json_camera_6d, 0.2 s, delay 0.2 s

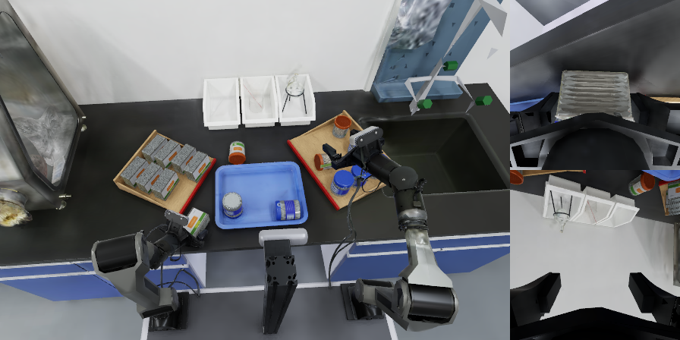R 244 -81 871, -47 -51 73, -87 43 -26, 83. L -220 203 1076, 33 -19 92, -91 -33 26, 84. Camera 1032, -1 -55 -83
{"right": {"position": [0.244, -0.081, 0.871], "rotation": [0.182, 0.747, 0.639, -0.866, 0.430, -0.256], "gripper": 0.083}, "left": {"position": [-0.220, 0.203, 1.076], "rotation": [-0.251, 0.925, 0.285, -0.910, -0.325, 0.257], "gripper": 0.084}}

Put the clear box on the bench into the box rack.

{"right": {"position": [0.244, -0.081, 0.871], "rotation": [0.183, 0.748, 0.638, -0.865, 0.431, -0.257], "gripper": 0.085}, "left": {"position": [-0.215, 0.192, 1.074], "rotation": [-0.273, 0.902, 0.334, -0.896, -0.365, 0.253], "gripper": 0.085}}
